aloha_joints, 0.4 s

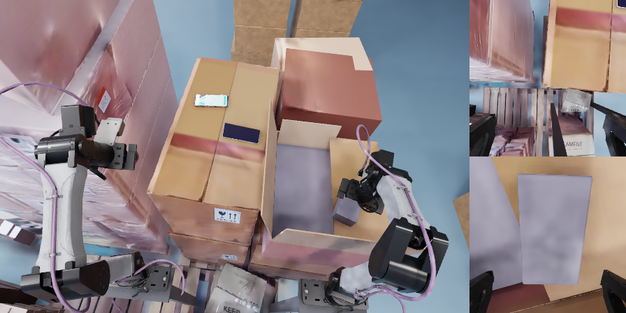R joints -15 90 62 -54 0 6, 289 -389 113, 13 -4 -99, -36 -93 -1, 90. L joints 13 75 91 -78 6 12, 278 354 321, 48 0 -88, -1 -100 0, 90. Camera -83 3 966, 52 3 -86, 8 -100 1
[0.220, 1.301, 1.587, -1.365, 0.108, 0.202, 1.00, -0.260, 1.579, 1.087, -0.941, 0.007, 0.106, 1.00]

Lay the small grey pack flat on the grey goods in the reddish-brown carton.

[0.220, 1.301, 1.587, -1.365, 0.108, 0.202, 1.00, -0.262, 1.585, 1.083, -0.923, 0.019, 0.138, 1.00]
